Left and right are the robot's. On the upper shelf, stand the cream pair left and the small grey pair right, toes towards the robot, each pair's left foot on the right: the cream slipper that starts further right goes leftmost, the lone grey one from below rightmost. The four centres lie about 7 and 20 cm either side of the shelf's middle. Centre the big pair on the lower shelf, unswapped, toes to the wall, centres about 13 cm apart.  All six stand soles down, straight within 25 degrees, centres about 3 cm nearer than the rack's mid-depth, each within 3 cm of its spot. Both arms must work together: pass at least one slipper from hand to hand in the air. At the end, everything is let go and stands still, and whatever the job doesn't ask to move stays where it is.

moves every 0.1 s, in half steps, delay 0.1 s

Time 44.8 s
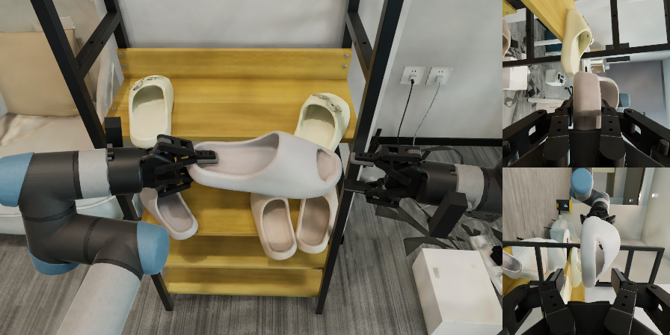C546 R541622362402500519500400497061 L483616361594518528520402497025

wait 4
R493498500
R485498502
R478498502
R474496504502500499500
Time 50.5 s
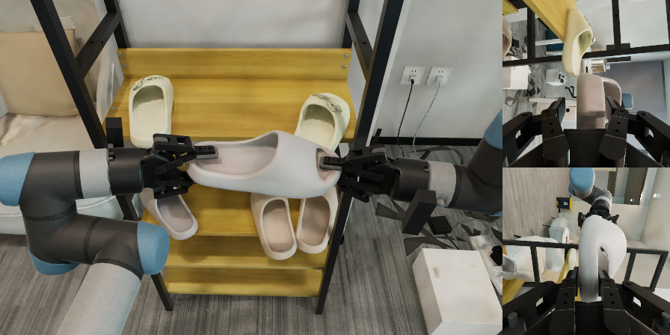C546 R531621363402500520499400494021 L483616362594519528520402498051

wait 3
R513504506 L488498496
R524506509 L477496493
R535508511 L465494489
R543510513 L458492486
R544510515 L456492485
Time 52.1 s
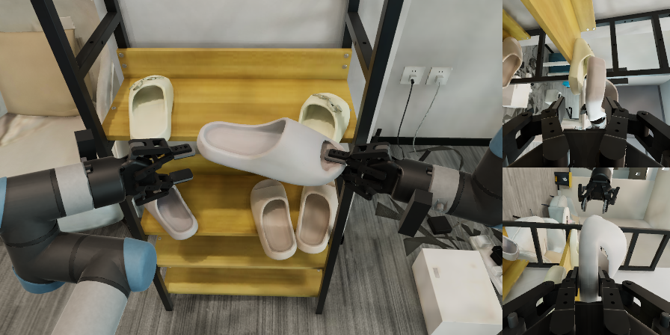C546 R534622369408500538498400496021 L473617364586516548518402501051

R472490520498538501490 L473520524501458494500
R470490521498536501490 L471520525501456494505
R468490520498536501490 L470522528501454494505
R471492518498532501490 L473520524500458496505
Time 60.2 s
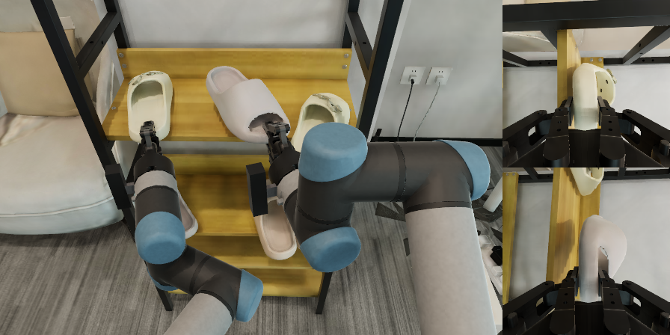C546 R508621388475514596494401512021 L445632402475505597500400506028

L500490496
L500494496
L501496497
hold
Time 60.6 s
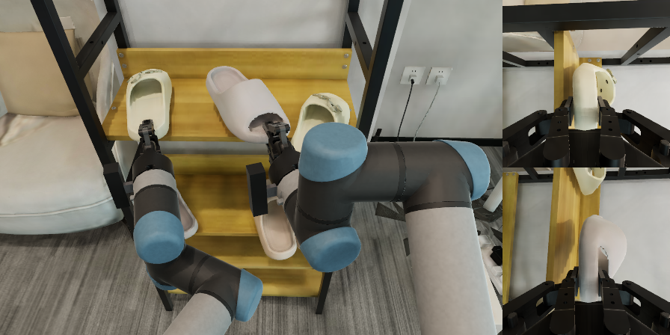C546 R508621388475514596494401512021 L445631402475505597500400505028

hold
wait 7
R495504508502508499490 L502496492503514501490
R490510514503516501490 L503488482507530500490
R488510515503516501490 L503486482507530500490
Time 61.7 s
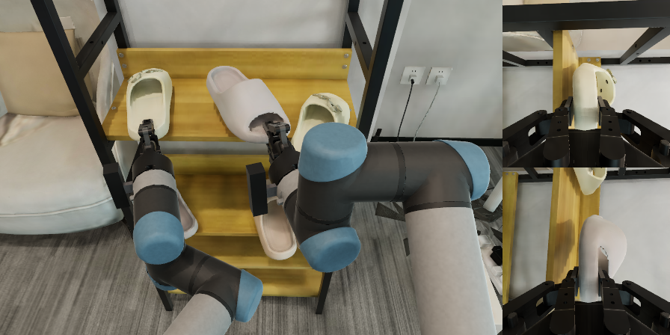C546 R508621388476513596494401512021 L445630401476504597500400505028

R485516521502522499490 L502482473507542500490
R481522526502524499490 L503480467504548500490
R483518522500520500490 L504482472503540501490
R482522525500524500490 L505484466500546500490
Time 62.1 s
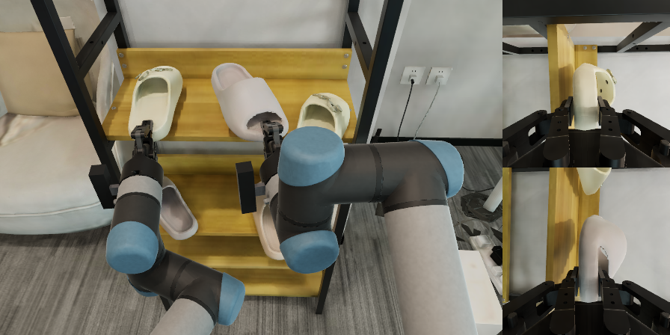C546 R507622390484512598495401511021 L446629399492502600500400502028

R482524525501528502490 L505484462497550502490
R485528528501538502490 L504484457496554500490
R487534532501544502490 L506484452494558501490
R489530528501538502490 L504488460494546501490
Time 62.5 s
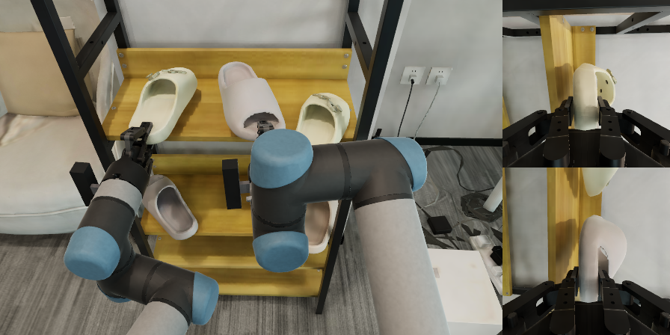C546 R505625393496512599497401512021 L446627395512503599501400503028

R493532528500544500490 L505488459496544500490
R495534526498548501490 L505488459496540500490
R496530524498540501490 L503490467498532501490
R496534521498530501490 L506488464498528501490
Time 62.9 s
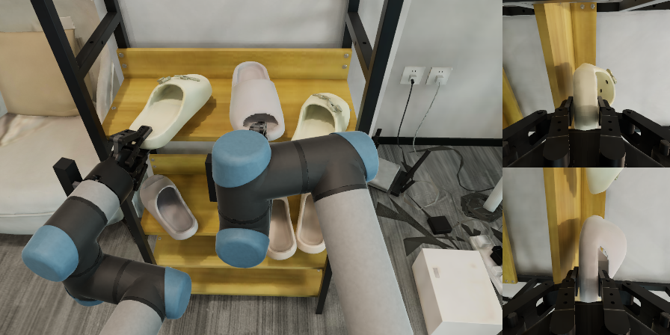C546 R505628396514512598499401512021 L447626391531505595502400505028

R498538520498518501490 L506486461500524500490
R499538517498510501490 L506486464502520499490
R498534515 L505486466502516499490
R497530514 L504490472502512499490
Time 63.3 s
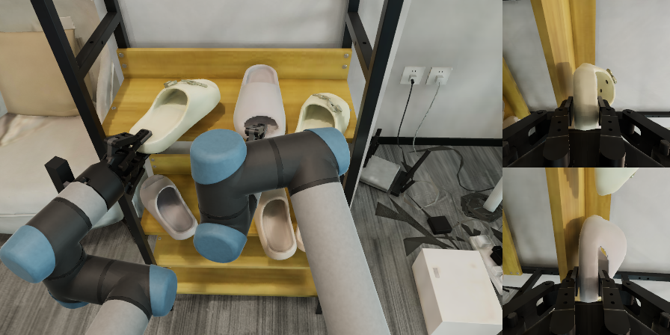C546 R505631398524512596501401512021 L448625386541505591503400505028

R497524511499500498530 L503490475502510499490
R495520508499500498530 L504492476502508499490
R496516505499500498530 L504492479502508499490
R498510504500500500530 L504492479502506499490
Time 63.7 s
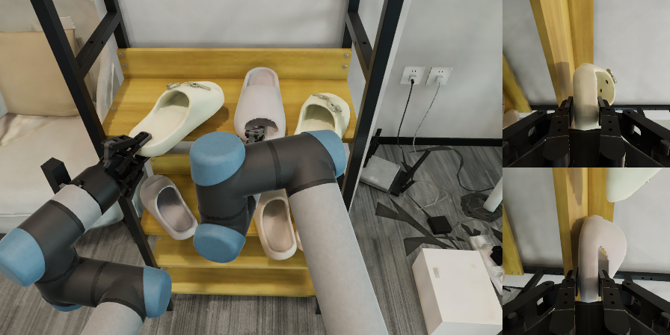C546 R505634400524512596501401512022 L449624384545505589503400504028

R495506491500500500528 L504492476502506499490
R491502477500500500513 L505492474502508499490
R489498467 L507492470502508499490
R486496459 L509490469502508499490
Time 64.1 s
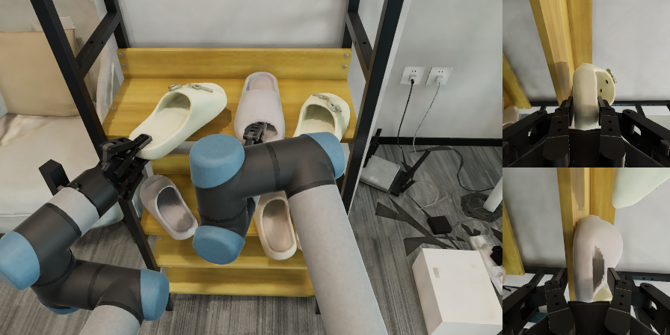C546 R505635399524512596500401512051 L450623381547504588503400503028

R489496462 L507492472502508499490
R486496459 L507492472501508497490
R488494458 L507492472501508497490
R486494455 L507490470501508497490
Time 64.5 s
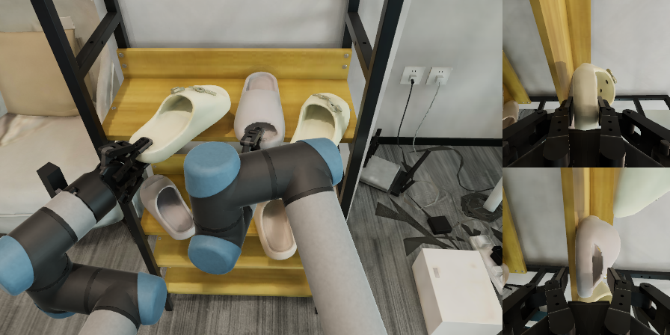C546 R503634394525512596500401513051 L451623378550503586502400503028

R487494452 L507490470501508497490
R488494458 L507492472502508499490
R497492462500482500500 L507492470502510499490
R505490466503466501500 L509492469500512500490
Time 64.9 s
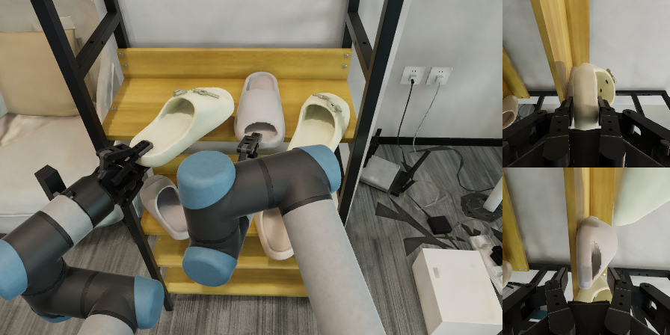C546 R502634389524512596500401512051 L452622375553503585501400502028

R513486468503450501500 L511492465500514500490
R521484469504440502500 L512492462498516501490
R522484467504436502500 L514492461499518503490
R524484466506434501500 L514494461499518503490
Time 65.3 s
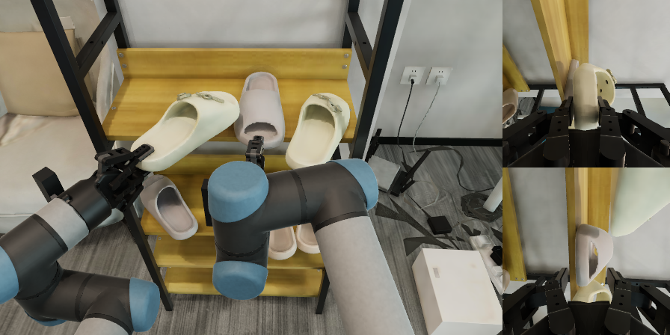C546 R503632386507511599499401511051 L453621371558503582502400502028

R525484464506432501500 L514494461499518503490
R525484464506432501500 L514494461498520501490
R526484463504432502500 L514494461498520501490
R526484463504432502500 L514494461498520501490
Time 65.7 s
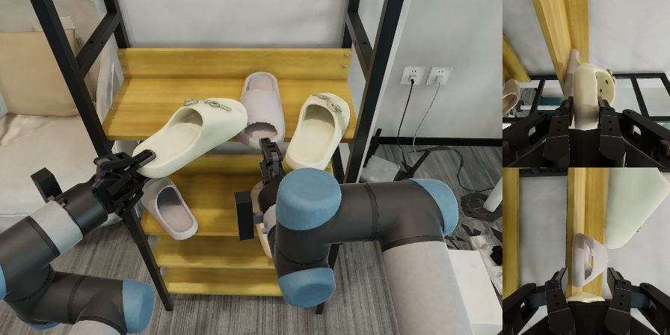C546 R506630382479509597497400509051 L455620367564504577503400502028

R526482463504432502505 L514492461499520503490
R528482462504432502505 L515492460499520503490
R528482462505432504505 L515490460499520503490
R528482462506432506505 L515490460499522503490
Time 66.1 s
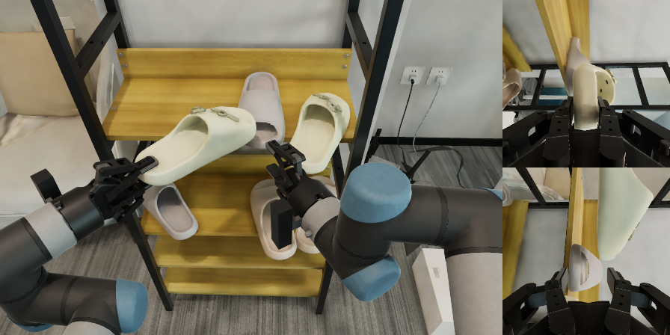C546 R509628378452507588496400506052 L457620363570505571504400503028

R529482463507432507500 L514490461498522501490
R530484465508432509500 L513488459498522501490
R530484465505432509500 L513488459498522501490
R530486465504434507500 L514488461499520503490
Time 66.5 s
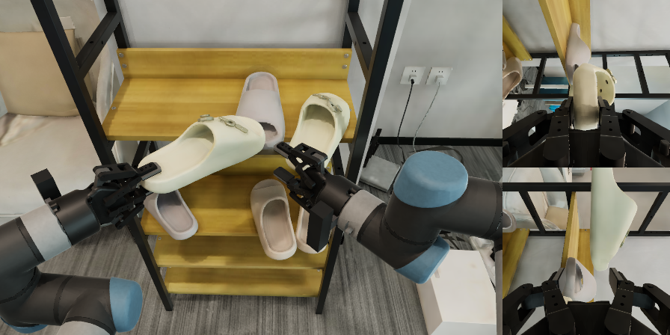C546 R512625373429503571497400502056 L459620358576506565505400503028

R525490473503448505500 L511490468499516503490
R525492475500452504500 L510490470499516503490
R524492478499454503500 L508490471501514502490
R522492479498458501500 L508490474500514500490
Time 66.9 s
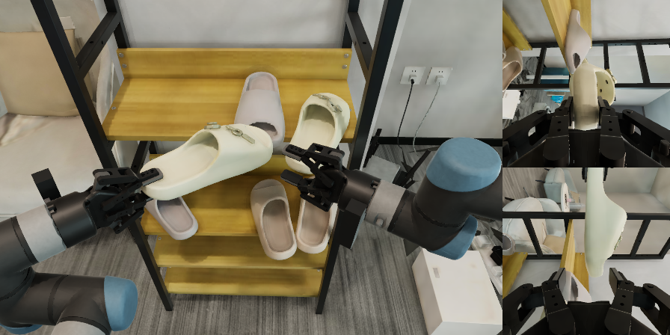C546 R515624370414500552500400500056 L460619354581507559506400504028

R521492480498458501500 L508492474500514500490
R522494482498460501500 L508492474499514503490
R520494483498462501500 L507492477499514503490
R518494484498466501500 L506492480499512503490
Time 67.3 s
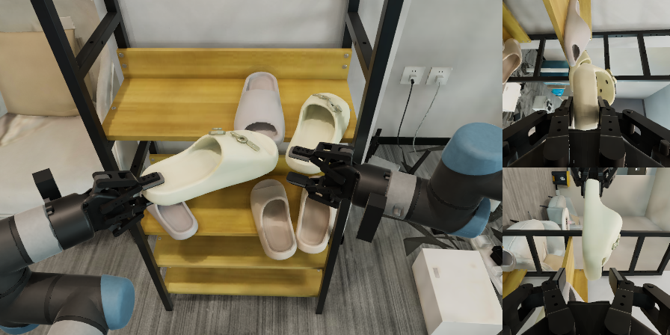C546 R517622367407500536500400500056 L461619351584508554507400504028

R517494485500468500500 L506492480499512503490
R516496488500472500500 L506492482499512503490
R514496489500474500500 L506492482499510503490
R515498491498476501500 L504492483498510501490
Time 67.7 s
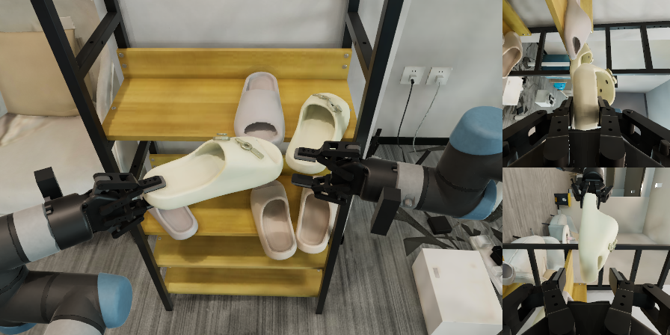C546 R519621365403500523500400500056 L462618349586509550508400504028

R514498492498478501500 L503492486500508500490
R512498493498480501500 L503492486500508500490
R510498494498484501500 L502494487500506500490
R509500495498486501500 L503494489500506500490
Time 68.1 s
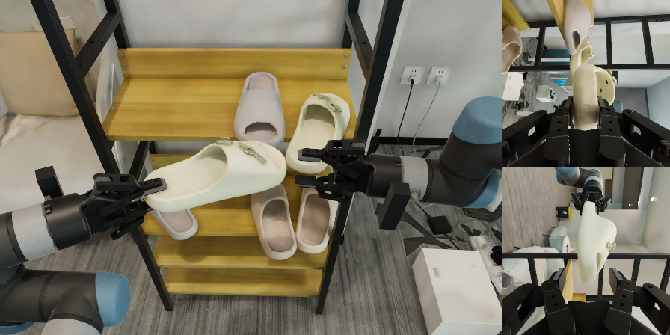C546 R520621363401500513500400500056 L463618348588510547509400504028

R509500495497486499500 L501496490
R510500496499488498500 L502494492501506502490
R510500496499488498500 L502494492
R508500497500488500500 L502494492
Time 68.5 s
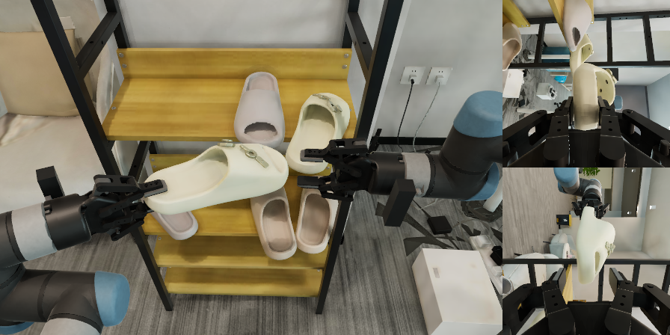C546 R521620362400500508500400500056 L463618347589510545509401504028

R507500496498488501500 L502494492501506502490
R507500496498488501500 L501494490
R507500496498488501500 L501494490
R507500496498486501500 L501494490498506501490
